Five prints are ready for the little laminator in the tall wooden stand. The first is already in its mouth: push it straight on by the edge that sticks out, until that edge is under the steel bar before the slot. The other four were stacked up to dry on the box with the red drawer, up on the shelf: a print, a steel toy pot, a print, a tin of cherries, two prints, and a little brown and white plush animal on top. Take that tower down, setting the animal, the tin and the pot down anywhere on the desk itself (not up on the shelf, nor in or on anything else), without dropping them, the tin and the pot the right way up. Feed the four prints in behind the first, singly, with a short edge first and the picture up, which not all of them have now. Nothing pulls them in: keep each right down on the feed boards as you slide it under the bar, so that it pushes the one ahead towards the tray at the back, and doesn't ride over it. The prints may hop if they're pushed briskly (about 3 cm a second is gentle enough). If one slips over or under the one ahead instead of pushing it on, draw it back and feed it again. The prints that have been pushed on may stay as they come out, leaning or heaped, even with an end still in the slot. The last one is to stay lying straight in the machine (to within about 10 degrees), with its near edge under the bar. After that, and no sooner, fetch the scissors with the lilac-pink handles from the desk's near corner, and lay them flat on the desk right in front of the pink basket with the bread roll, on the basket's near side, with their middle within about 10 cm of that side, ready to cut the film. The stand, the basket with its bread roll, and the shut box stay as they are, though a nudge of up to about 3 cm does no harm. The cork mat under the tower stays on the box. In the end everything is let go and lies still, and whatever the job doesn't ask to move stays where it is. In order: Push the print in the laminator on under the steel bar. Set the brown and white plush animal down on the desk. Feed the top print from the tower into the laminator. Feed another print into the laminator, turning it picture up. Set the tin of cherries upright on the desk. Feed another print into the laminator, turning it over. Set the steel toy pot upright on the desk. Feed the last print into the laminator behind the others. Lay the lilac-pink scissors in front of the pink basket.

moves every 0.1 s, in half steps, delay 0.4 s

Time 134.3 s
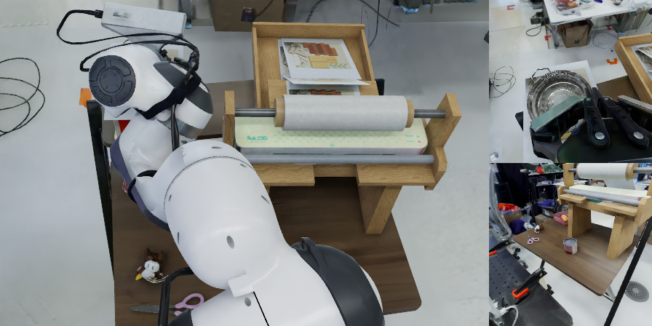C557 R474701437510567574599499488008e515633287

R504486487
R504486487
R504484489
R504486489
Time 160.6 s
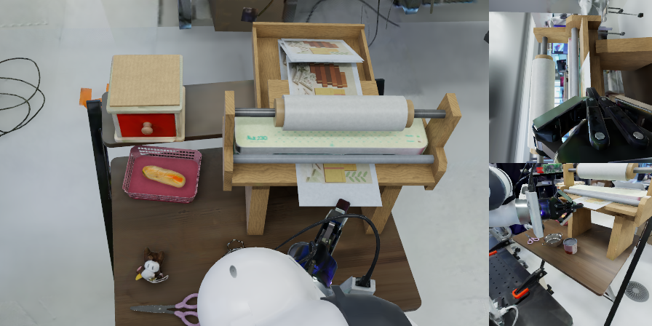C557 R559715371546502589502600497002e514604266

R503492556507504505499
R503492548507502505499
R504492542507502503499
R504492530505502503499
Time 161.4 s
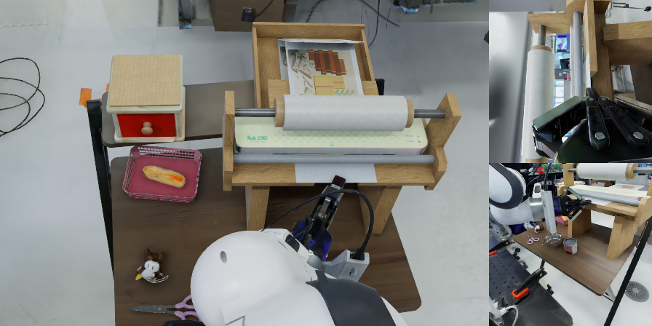C557 R559715383546499589501600500002e513609270

R502494508
R502494508
R501494504
R500494502
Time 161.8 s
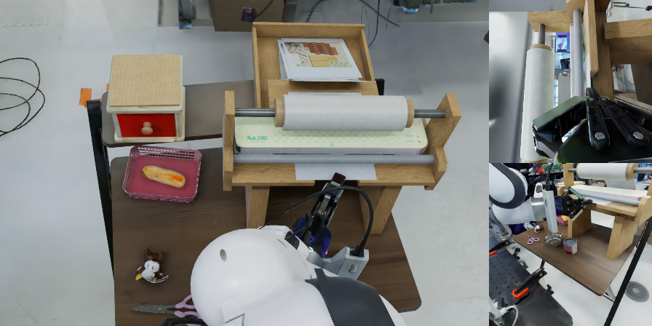C557 R559715384546499589501600501002e513610271

R500494498
R499494496
R499494494
R499494494
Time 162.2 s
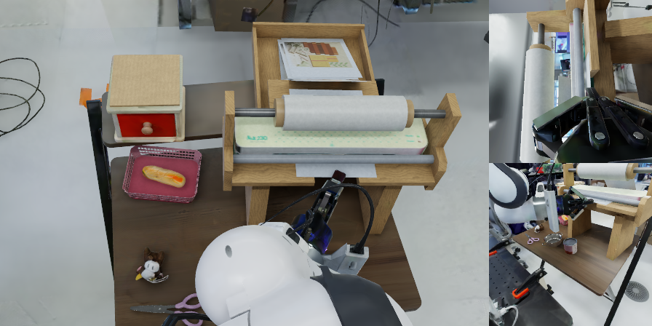C557 R559715385547499588500600501002e514610272

R499494494
R499494494
R501494496
R503494495
R503496495
R504496497
R502496500
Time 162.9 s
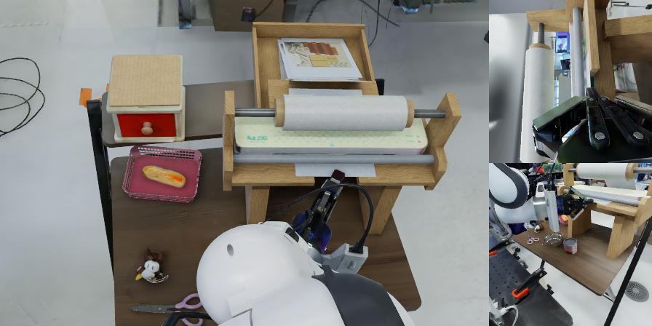C557 R558715386547499589500600502002e514610272

R500496500
R500496502
R500496502
R500496500502500500531
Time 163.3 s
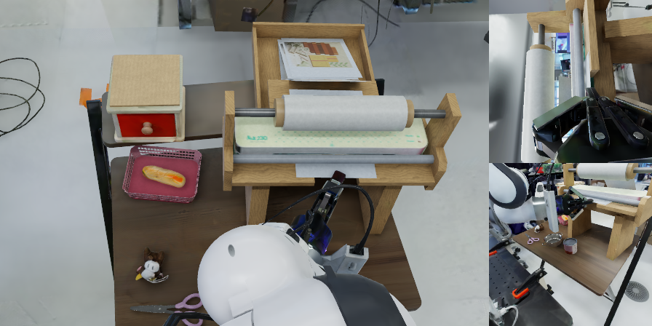C557 R559715385547499588500600502002e514610271

R500496500502500500531
R500498500500500500528
R500504500498500500518
R500506488498500500510
R500508478
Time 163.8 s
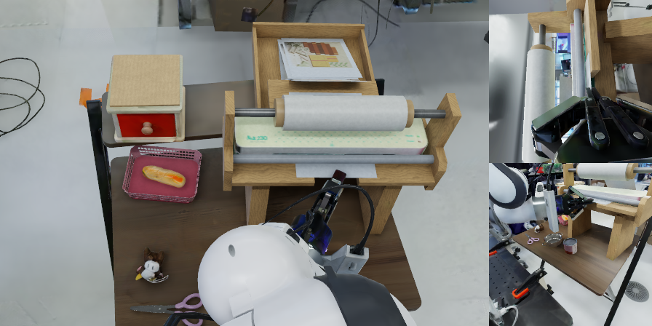C557 R559714385547498588500600502009e514610271

R500508461
R499508451
R496504458500498498500
R494502471499498496500
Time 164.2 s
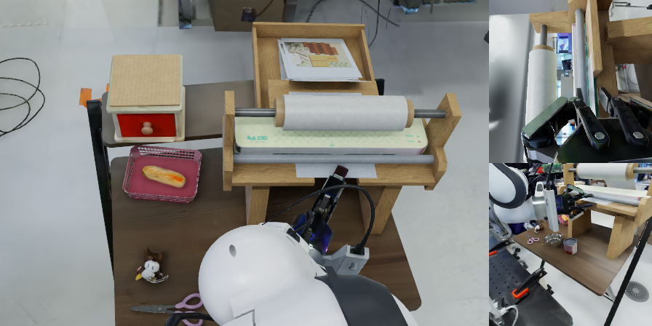C557 R559714385547498588500600502032e514609271

R493502485493494483468
R493502495488488470468
R492502500478482451471
R491504504471476436481
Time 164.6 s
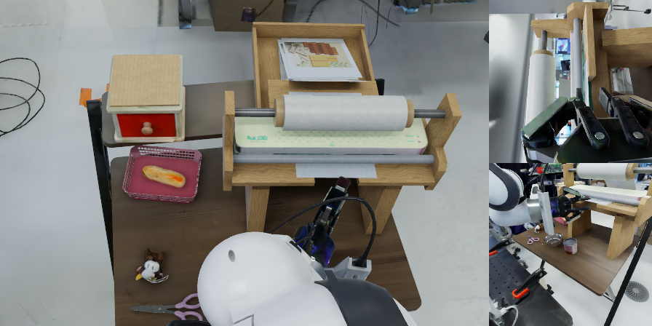C557 R560715380547499588501600501033e514608270

R493506505471476436490
R493508505474476442500
R492510510480482459500
R493512514486486472500
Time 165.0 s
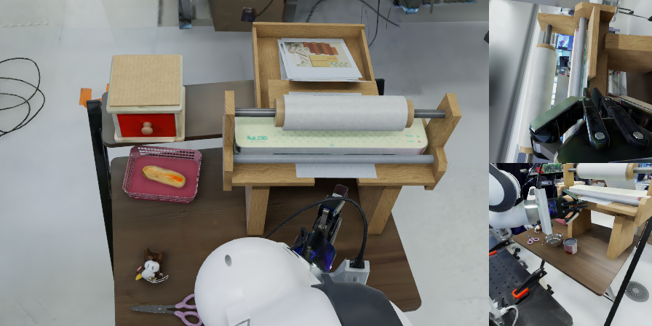C557 R559715377543498590517598494006e513608269

R491512524491490484500
R492514532494494491500
R493514538495494495500
R494514542495496497500
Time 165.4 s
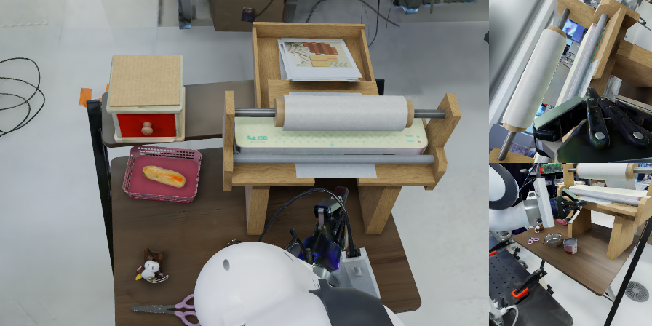C557 R559715377535499594541590486000e513607268

R496516544495496497500
R498516543495496497500
R501518545493496497500
R503518544493496497500
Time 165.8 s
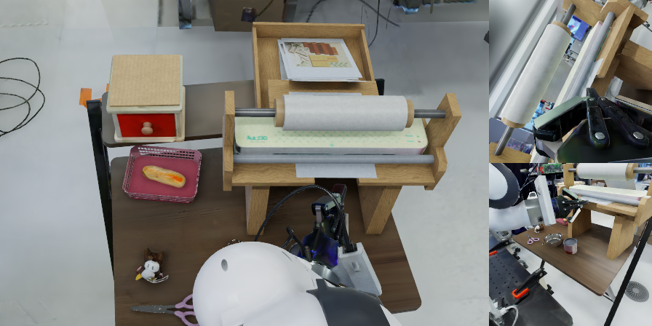C557 R558714379533498594546588485000e512608268

R503518544493496497500
R503518544494496499500
R501518545496496499500
R501520545496496499500
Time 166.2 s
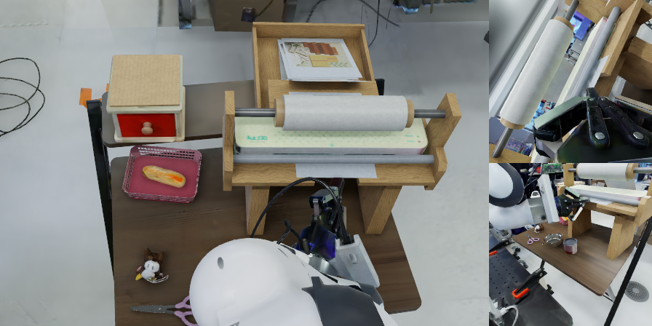C557 R557714382533498594547587486000e512609269

R500520541493496497500
R499522537493496497500
R500522531493496497500
R499520527494496499500
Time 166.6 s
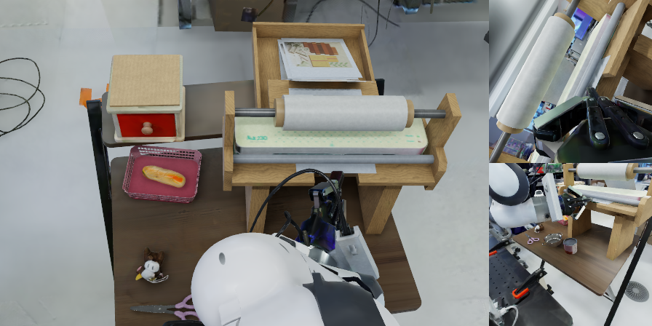C557 R557714385533498594546587486000e512610270

R500520522494496499500
R500520520494496499500
R500520520494496499500
R500520518494496499500
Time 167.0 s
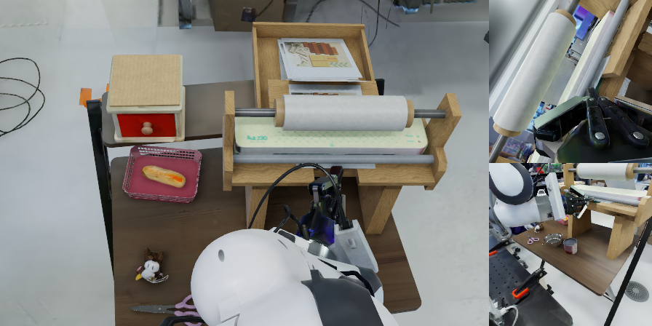C557 R557714388533498594547587486000e512611271

R502516518
R500512512
R500506508
R498504502
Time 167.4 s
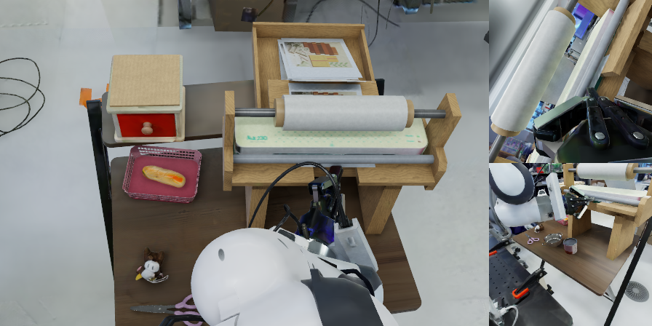C557 R557714388532499595547587485000e512612271

hold
hold
hold
R500498488500502502500
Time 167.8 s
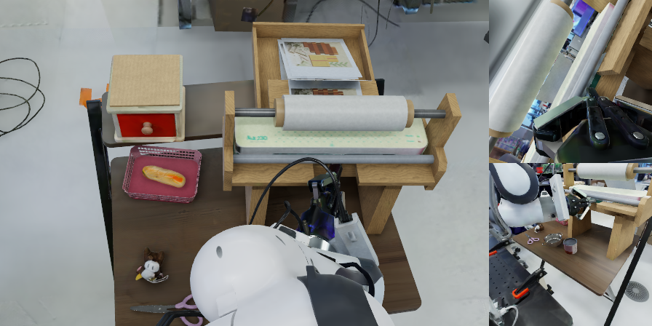C557 R558716390531500595548586484000e511613272

R500500480
R500500451496508503500
R501500422495514505500
R499496400493518505500
R496490387491522506500
R496484399493518504500
R499480414495516503500
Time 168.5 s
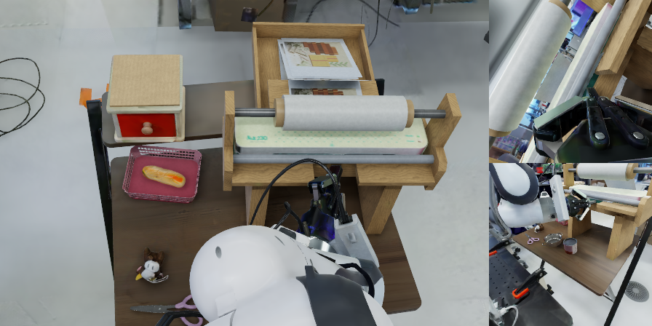C557 R558717389532502595548586482000e511613272

R502478438496512501500
R506478458498510500500
R506480468498508500500
R505482475500506498500
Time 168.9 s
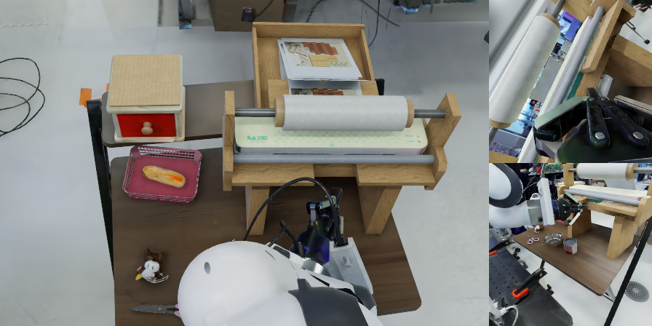C557 R557720378538506592544587476000e510610268

R505482475500506498500
R504484477500506498500
R502484479
R499486484
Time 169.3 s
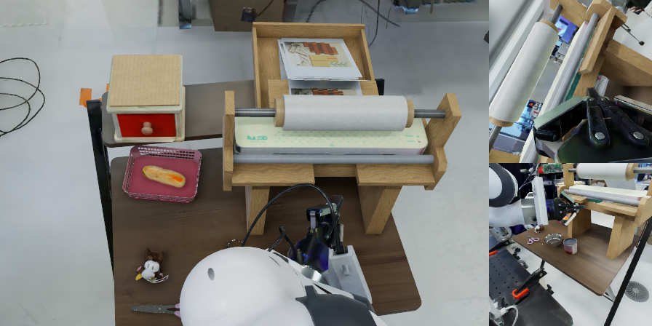C557 R557719375540507591543587475000e511607266

R498490490
R499492496
R500496502
hold
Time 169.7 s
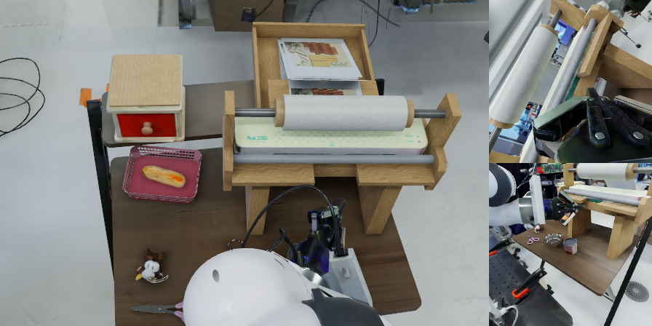C557 R558718372542508590543586473000e511605265

R501502504
R501502504
R500504502
R500504502
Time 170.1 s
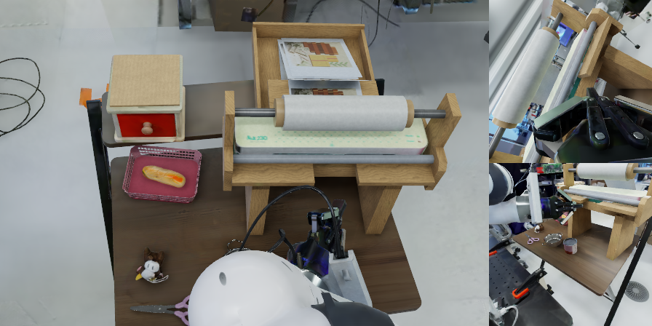C557 R558717371543508590542586472000e513603263

R500506502
R498506502
R498506502
R498504502
R499502504
R497502505
R497500505
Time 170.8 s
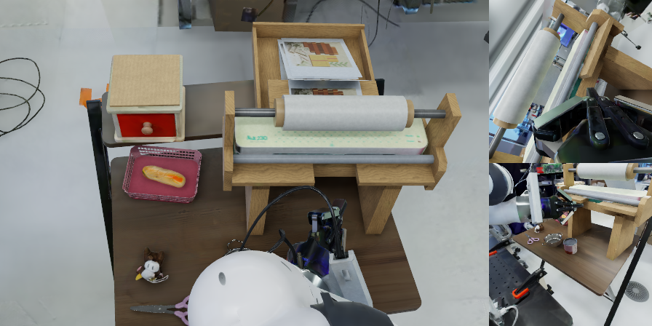C557 R558716371543507590543586473000e512604263

R497500505
hold
hold
hold
hold
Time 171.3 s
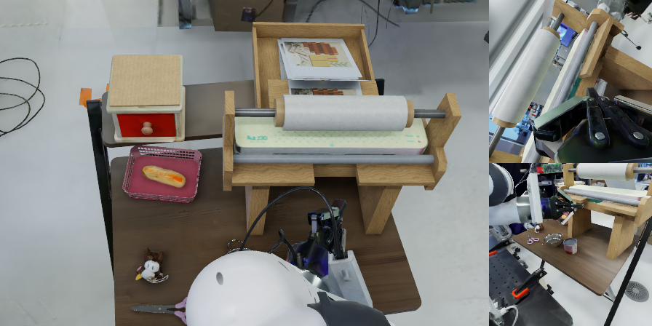C557 R558717371543507590543586473000e512604264

hold
R493504495496502503500
R484506493493502505500
R456514484481504508529
R434520474472506512529
R398524461458510516526
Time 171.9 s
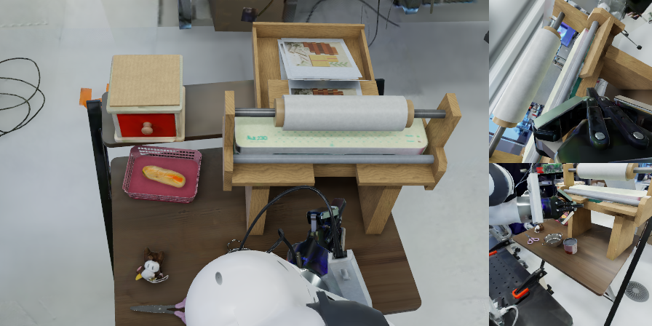C557 R558717372543506590543586473000e512604264

R372524452447512521517
R348524443438512525508
R335524439434512527500
R335524437432510528500
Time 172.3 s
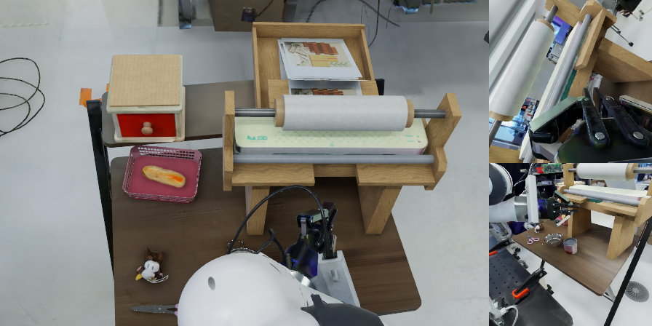C557 R554720370544512589540586469012e511604263

R337528439432510530500
R346536441433504532500
R354546443434500536500
R367560445435494543500
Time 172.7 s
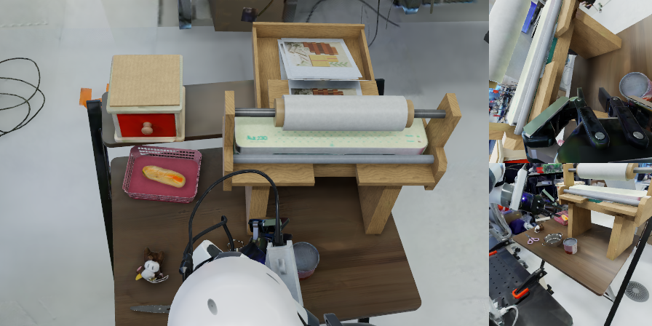C557 R530727361549544575523576440030e514598256

R377570447436492549500
R388582451438488557500
R395592454439486563500
R411586465448484557500
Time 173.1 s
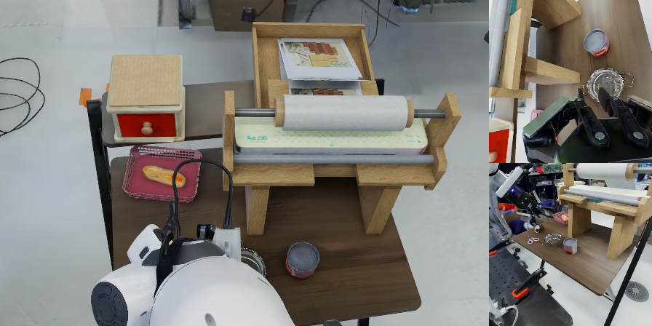C557 R505734350543574551507554416030e516596255

R424578474457484551500
R440556487471488538500
R452538495482490530500
R468520502492490520500
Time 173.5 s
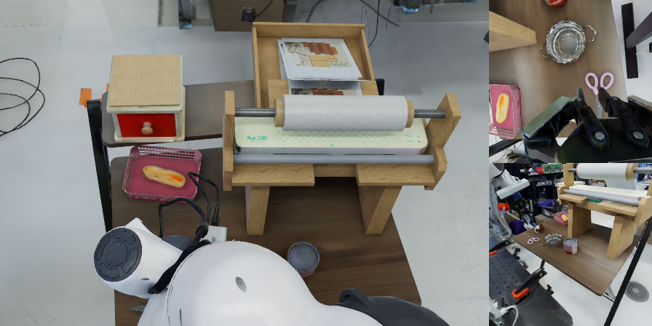C557 R489745340522594526497527404030e520598261

R479508506498492513500
R487500509501492506500
R492496510503492504500
R494496509503492504500
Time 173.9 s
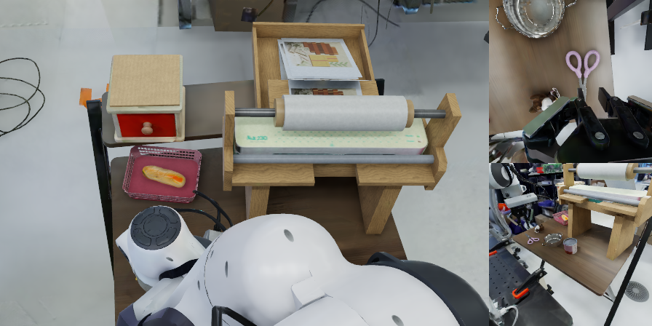C557 R480756335499600505496505400030e528604273

R498496509503492504500
R500498508503494504500
R501498506
hold
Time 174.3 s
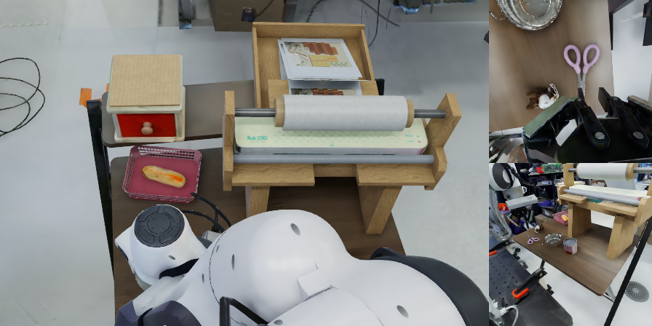C557 R478757335496600504497504400030e529605275

hold
hold
hold
hold
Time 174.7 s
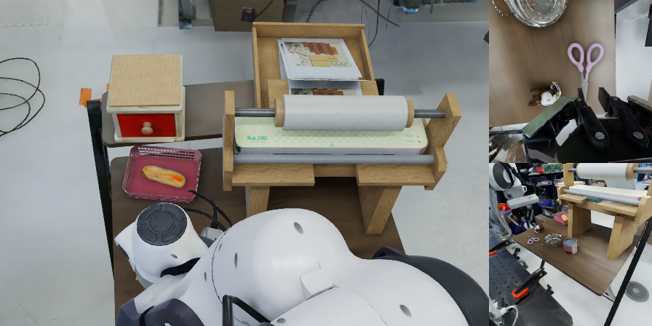C557 R478756336495600505499505400030e530605275

hold
hold
R500510498
R498520498500502502500
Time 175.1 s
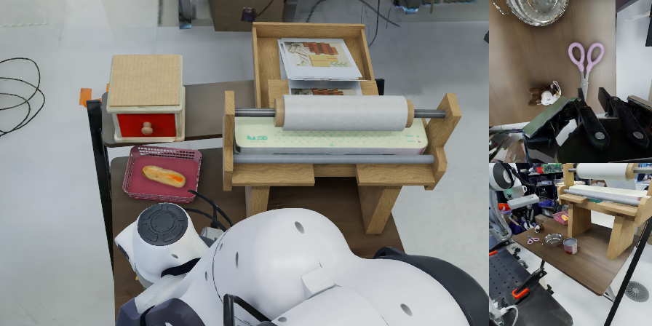C557 R477756336494600505500505400030e530606275

R494540501499502504500
R492554502497504507500
R493556505497504505500
R490554510497504505500
R488546513
R487538515
R488526513500500502500
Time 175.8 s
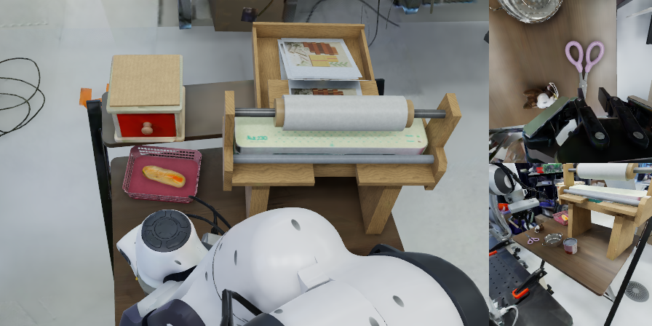C557 R477761335492600504499504400030e529608277

R493522514
R494520513
R496520513
R498518513
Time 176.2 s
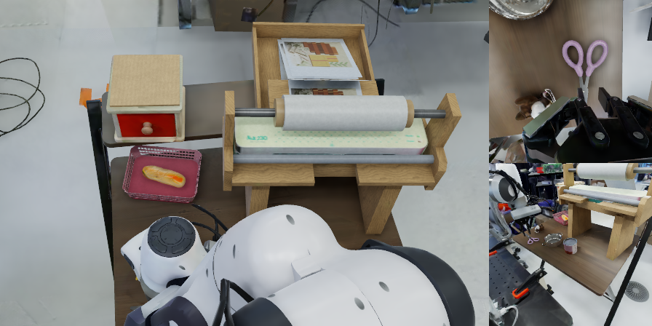C557 R476767335490599503497503400030e529613281

R500518512
R500518512
R502514512
R502510512
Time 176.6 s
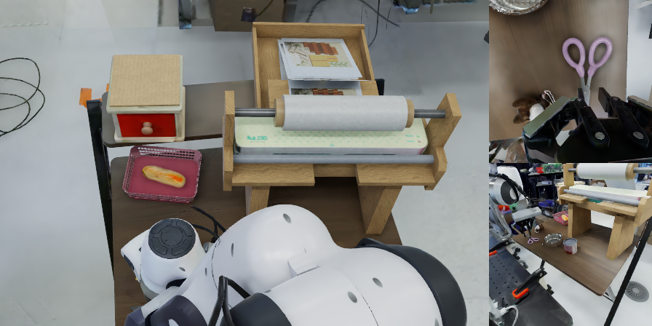C557 R475770336489599503497502400030e529615283

R502508512
R504506511
R504504511
R504504509
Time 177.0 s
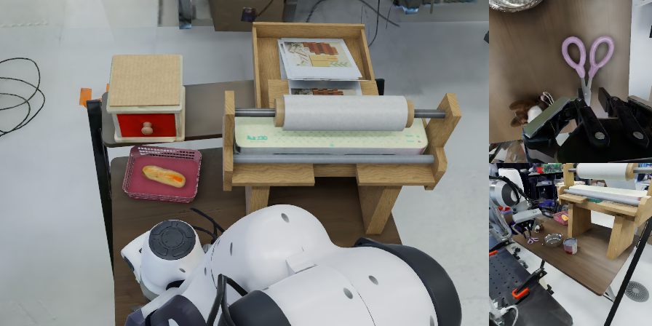C557 R475771336489599502497502400030e528617284

R504504507
hold
hold
hold
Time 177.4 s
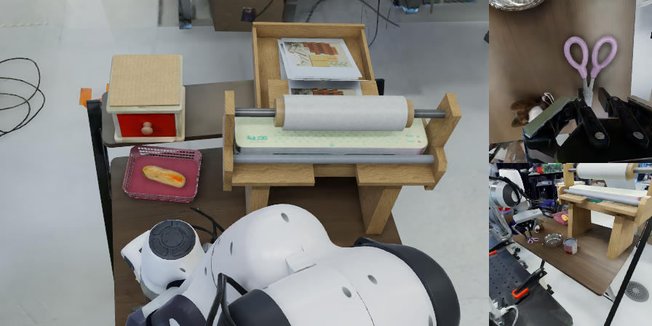C557 R475772336489599503498503400030e528617284

hold
hold
hold
hold
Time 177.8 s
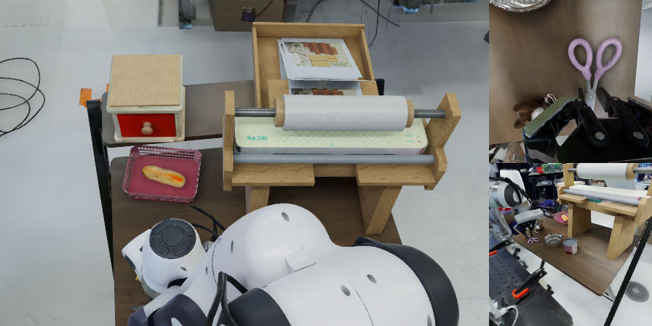C557 R476772337489599504499503400030e528618285

hold
hold
hold
hold
